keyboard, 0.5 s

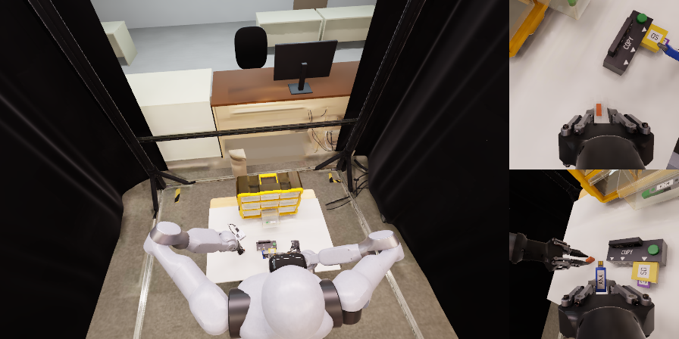R 22 1290 395, -71 64 28, 70 66 27, 19. L -114 1355 447, 22 97 15, 57 -1 -82, 26. Camera 1383, -2 78 63, 100 3 0

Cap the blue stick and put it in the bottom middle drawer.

R> x13 L> d2 f10 w2 x8
